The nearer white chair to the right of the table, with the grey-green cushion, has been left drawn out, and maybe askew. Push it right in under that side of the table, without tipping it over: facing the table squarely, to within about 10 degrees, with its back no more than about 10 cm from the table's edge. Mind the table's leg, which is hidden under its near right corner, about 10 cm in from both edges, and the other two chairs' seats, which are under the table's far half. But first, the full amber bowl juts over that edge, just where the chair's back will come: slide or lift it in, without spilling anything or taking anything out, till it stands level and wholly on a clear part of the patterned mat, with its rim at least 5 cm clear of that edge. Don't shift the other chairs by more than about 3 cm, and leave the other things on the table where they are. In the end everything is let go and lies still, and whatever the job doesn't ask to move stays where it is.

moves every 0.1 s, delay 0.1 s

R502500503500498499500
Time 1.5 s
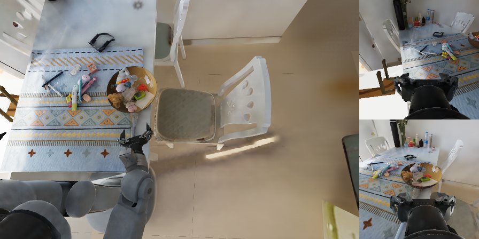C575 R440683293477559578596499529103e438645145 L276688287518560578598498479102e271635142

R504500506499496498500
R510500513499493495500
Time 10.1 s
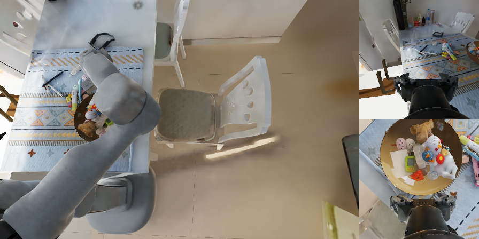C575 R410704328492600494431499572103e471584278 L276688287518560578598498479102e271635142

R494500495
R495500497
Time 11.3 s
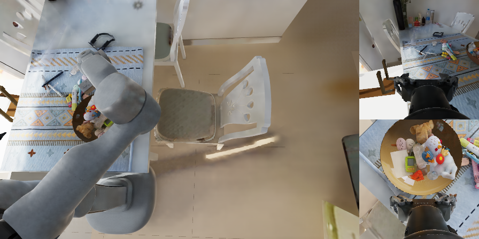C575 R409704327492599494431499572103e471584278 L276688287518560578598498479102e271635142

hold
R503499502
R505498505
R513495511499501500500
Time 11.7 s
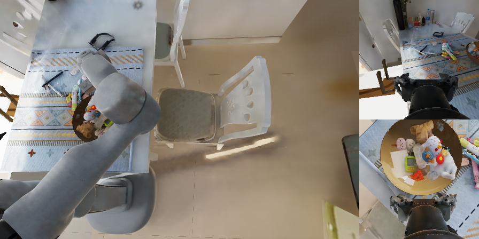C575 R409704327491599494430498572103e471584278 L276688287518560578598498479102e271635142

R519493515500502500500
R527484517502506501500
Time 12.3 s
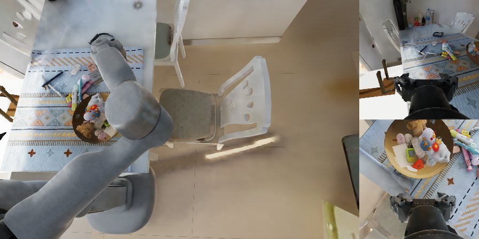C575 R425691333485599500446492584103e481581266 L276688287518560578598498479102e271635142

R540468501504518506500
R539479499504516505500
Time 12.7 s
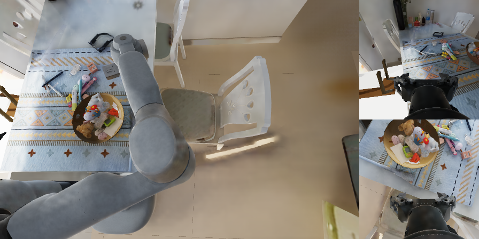C575 R441682333478597509468484593103e492582249 L276688287518560578598498479102e271635142

R532494498503512504500
R535495498503513504500
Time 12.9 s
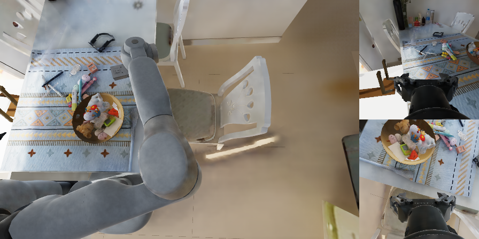C575 R446680332476596513475481595103e495583242 L276688287518560578598498479102e271635142

R534497497503513504500
R534496498503513504500
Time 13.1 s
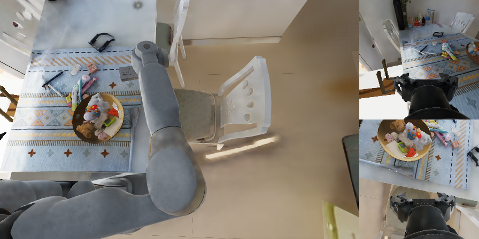C575 R453680332475595518485478596103e497585236 L276688287518560578598498479102e271635142

R537496497503513504500
R535496498503512504500
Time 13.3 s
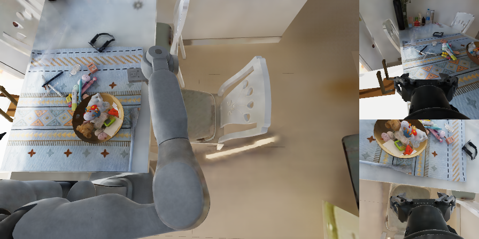C575 R460679331473594522494476597103e499587230 L276688287518560578598498479102e271635142

R535496498503513504500
R537495499503514504500
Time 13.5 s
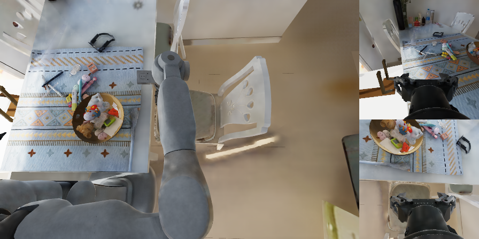C575 R466678330473593525503474597103e500589225 L276688287518560578598498479102e271635142

R535495499503513504500
R535495499503513504500
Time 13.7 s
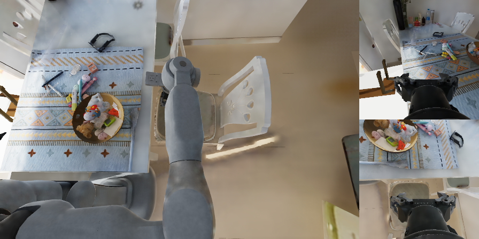C575 R473678330472591530513473595103e500591220 L276688287518560578598498479102e271635142

R538495498503514504500
R536495498503513503500
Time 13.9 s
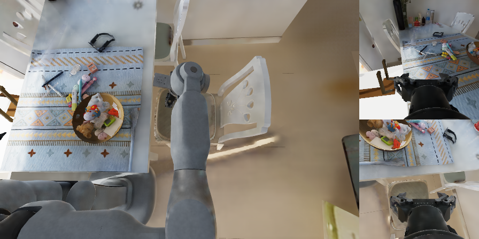C575 R480677329473590534523472593103e501593216 L276688287518560578598498479102e271635142

R536495499503513503500
R537494499503513504500
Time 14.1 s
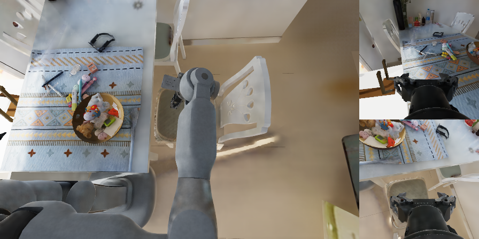C575 R486676329474589538531471590103e501595212 L276688287518560578598498479102e271635142

R536495498503513504500
R537496498503513504500
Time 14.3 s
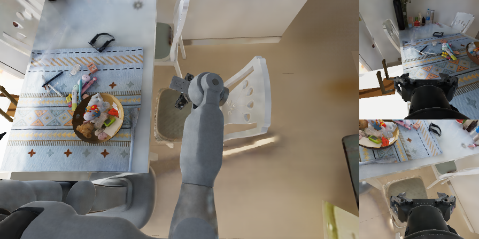C575 R493675328475587542540470587103e501596209 L276688287518560578598498479102e271635142

R538495497503513504500
R537495497503513503500
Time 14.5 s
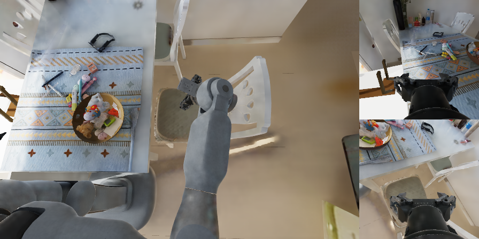C575 R500675328476586546548470582103e501598206 L276688287518560578598498479102e271635142

R536495497503513504500
R538495497503514504500
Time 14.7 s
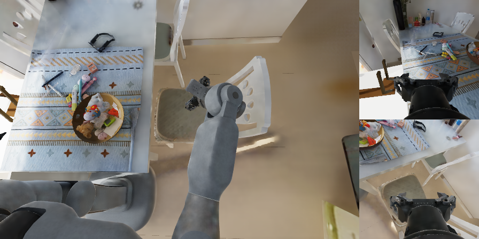C575 R506674327477584550556470577103e500599204 L276688287518560578598498479102e271635142

R537496497503513503500
R536496497503513504500
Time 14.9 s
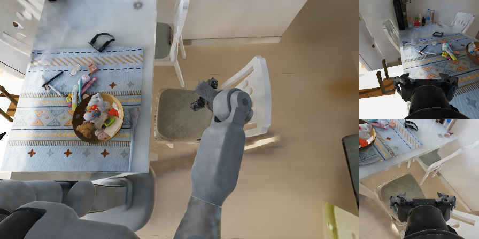C575 R513673327480582553564470571103e500600203 L276688287518560578598498479102e271635142

R539495496503514504500
R537496495503513503500
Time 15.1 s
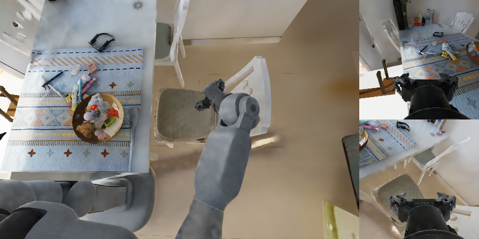C575 R520672326483581557571470564103e500601201 L276688287518560578598498479102e271635142

R536496496503512504500
R538495496503513504500
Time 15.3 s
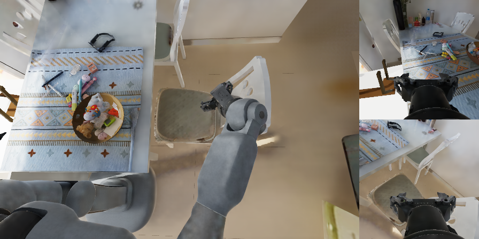C575 R526671326485578560577471557103e500601200 L276688287518560578598498479102e271635142

R538498495502513503500
R536498494502513504500
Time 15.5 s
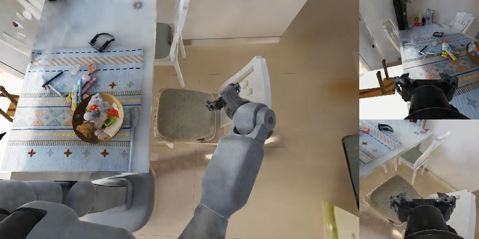C575 R534670325489577563583472549103e500601200 L276688287518560578598498479102e271635142

R538498494503514504500
R536498494502512504500
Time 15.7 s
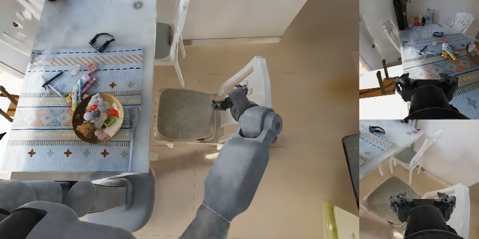C575 R541669325492575566588474540103e500602200 L276688287518560578598498479102e271635142

R536499493502512504500
R539497494502514504500
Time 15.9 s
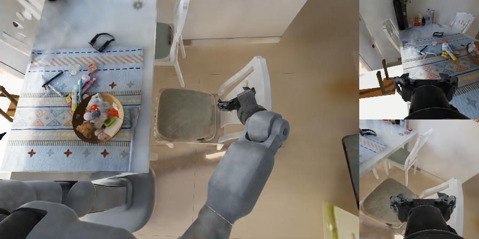C575 R547669324495573568592476532103e500601200 L276688287518560578598498479102e271635142

R536498494502513503500
R535498498502512503500
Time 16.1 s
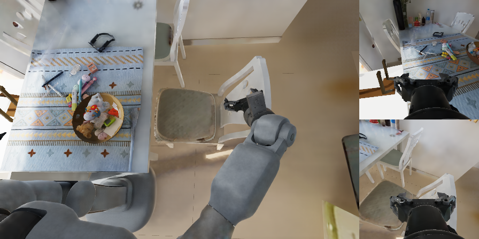C575 R555668323500572569595478523103e500601201 L276688287518560578598498479102e271635142

R537500500502513504500
R534500499502512503500
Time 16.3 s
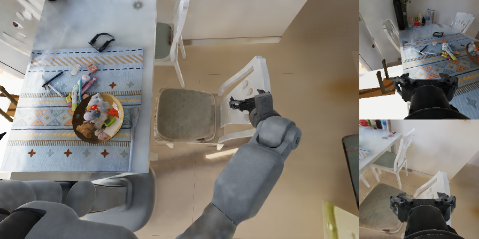C575 R561667324504570571597481514103e500600203 L276688287518560578598498479102e271635142

R533504502501513503500
R532505507501513504500
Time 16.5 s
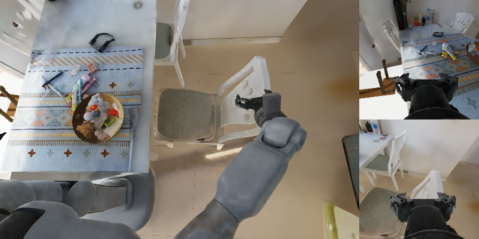C575 R567667325508569572599484504103e501598207 L276688287518560578598498479102e271635142

R529506508501511503500
R520506501499506500500
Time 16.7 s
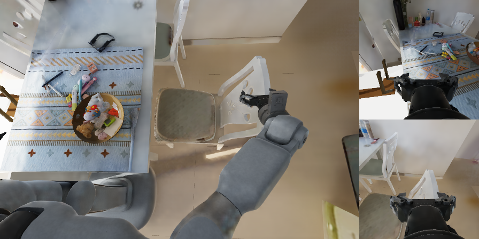C575 R573667328512567573599488496103e501595212 L276688287518560578598498479102e271635142

R515507500498505500500
R515504505501506502500
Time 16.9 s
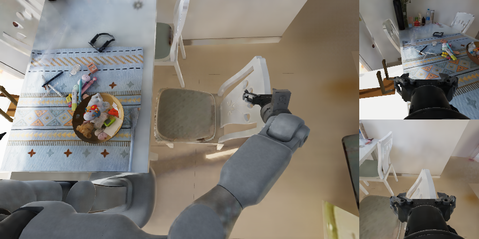C575 R575668329514568572599488492103e501594216 L276688287518560578598498479102e271635142

R514505505500505501500
R514505501499505500500
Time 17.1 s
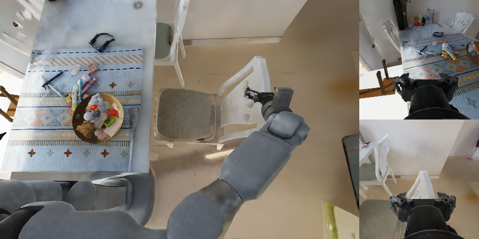C575 R577669331515567572599490489103e501593219 L276688287518560578598498479102e271635142

R511503502500504500500
R509503501500503500500
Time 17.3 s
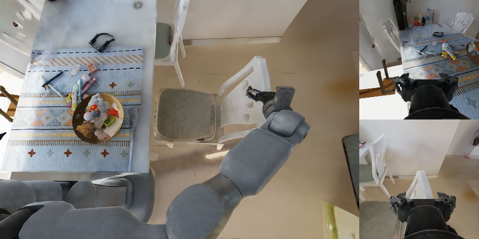C575 R579669332517567572599490486103e500593222 L276688287518560578598498479102e271635142

R506503499
R506502499499501500500
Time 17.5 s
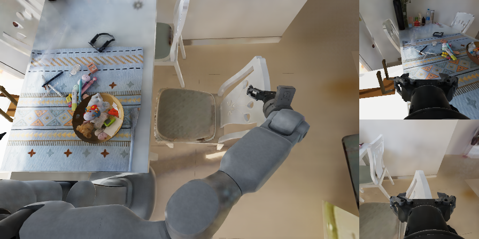C575 R580669332518567572598490485103e500592223 L276688287518560578598498479102e271635142

R507501501500502500500
R507501501500503500500
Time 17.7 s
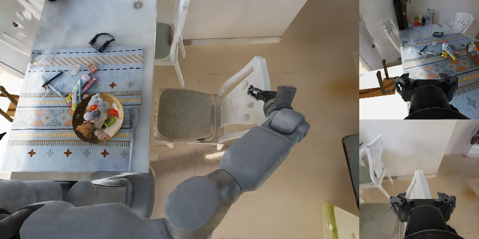C575 R581669333518567572598491484103e500592224 L276688287518560578598498479102e271635142

R507502501
R505501501e498498510
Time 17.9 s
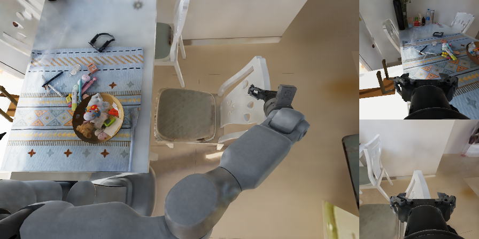C575 R582670333519567572598491482103e500592226 L276688287518560578598498479102e271635142

R503500500
R503500497
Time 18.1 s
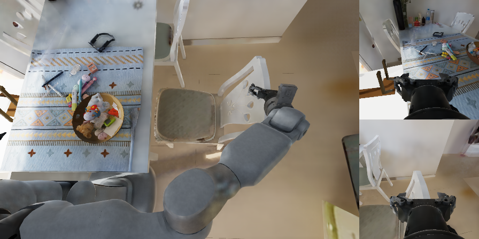C575 R582670333520567571598491482103e500592227 L276688287518560578598498479102e271635142

R502499498
R502499499
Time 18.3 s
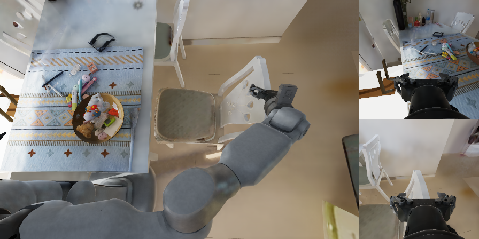C575 R583670333520567571598491482103e499592228 L276688287518560578598498479102e271635142

hold
hold
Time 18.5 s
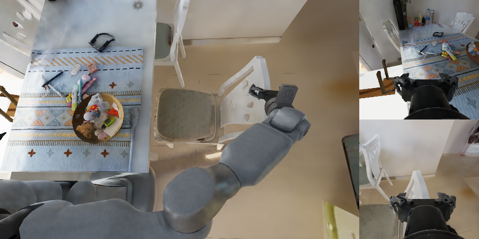C575 R583670333520567571598491482103e499592228 L276688287518560578598498479102e271635142

hold
hold
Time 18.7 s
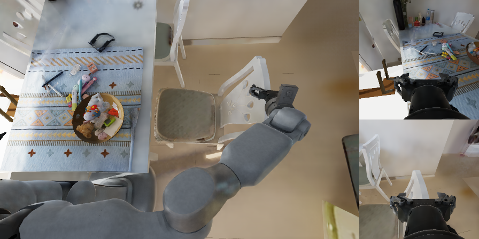C575 R583670333520567571598491482103e499592228 L276688287518560578598498479102e271635142

R499504499
R499508499
R499517498500499501500
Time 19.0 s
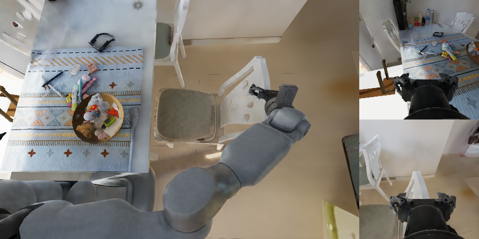C575 R583671333519567572598491482103e499593229 L276688287518560578598498479102e271635142

R499522497
R499526495498499501500
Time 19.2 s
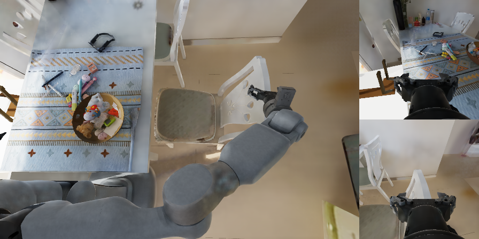C575 R582675333518567572598492483103e499594231 L276688287518560578598498479102e271635142

R497525497
R495520499
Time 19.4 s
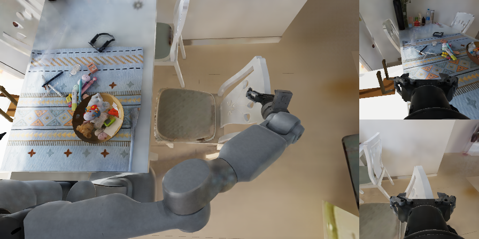C575 R581680333517567572598493483103e499596233 L276688287518560578598498479102e271635142

R492513500
R487506503
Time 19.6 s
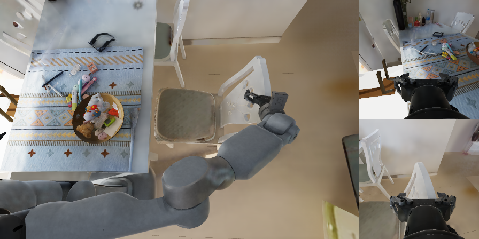C575 R580683333517568572598493483103e499596232 L276688287518560578598498479102e271635142

R486501503
R484500502501499501500
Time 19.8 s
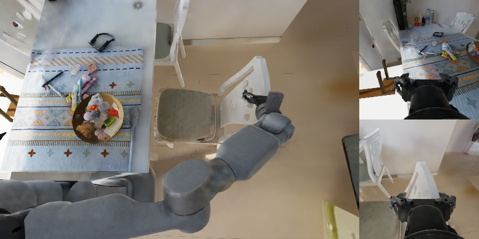C575 R578683333518568571598492483103e499595230 L276688287518560578598498479102e271635142

R481499502501498502500e502492489
R476500504501497503500e502493490
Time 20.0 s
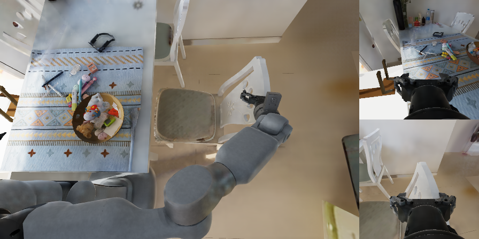C575 R577683332518567572598492483103e500594227 L276688287518560578598498479102e271635142

R473500507501496504500
R470499508502495505500
